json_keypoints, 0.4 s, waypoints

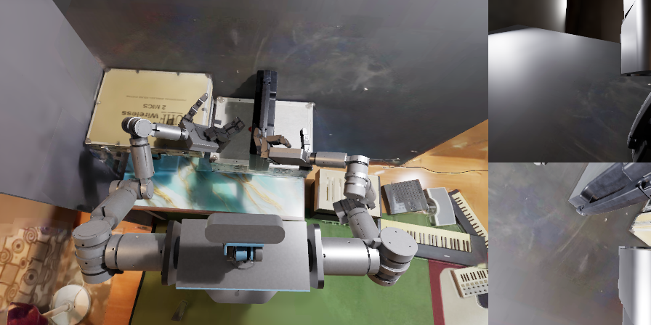R 450 -163 559, 99 -12 1, -12 -96 -27, 128, tips -102 -13 161, -187 -151 140, -166 -175 140, -51 -80 43, -35 -101 42. L 525 106 579, 59 -54 60, -40 -84 -36, 149, tips -105 13 159, -191 174 125, -167 196 125, -47 84 41, -28 104 41. Camera -13 3 1482, 34 0 -94, 2 -100 1
{"right": {"points": [330.6, -148.2, 558.4, 458.3, -91.9, 578.9, 441.0, -234.0, 539.3], "thumb": [-102.4, -12.9, 160.8], "index": [-187.3, -150.6, 140.2], "middle": [-165.8, -174.5, 140.3], "ring": [-50.8, -79.7, 43.4], "little": [-34.6, -101.2, 41.5]}, "left": {"points": [454.5, 171.1, 507.6, 491.6, 35.3, 548.8, 559.4, 177.2, 610.0], "thumb": [-105.4, 12.8, 159.4], "index": [-191.0, 174.5, 125.2], "middle": [-167.1, 196.5, 125.2], "ring": [-46.6, 83.6, 40.8], "little": [-28.4, 103.5, 40.9]}}

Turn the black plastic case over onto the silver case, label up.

{"right": {"points": [343.6, -174.2, 558.9, 469.5, -116.7, 586.0, 455.4, -259.8, 551.1], "thumb": [-102.5, -13.6, 160.7], "ring": [-50.9, -79.7, 43.1], "little": [-34.8, -101.3, 41.2]}, "left": {"points": [408.2, 153.8, 510.7, 460.1, 25.5, 558.2, 528.2, 174.8, 591.7], "ring": [-46.9, 83.8, 40.3], "little": [-28.7, 103.7, 40.2]}}
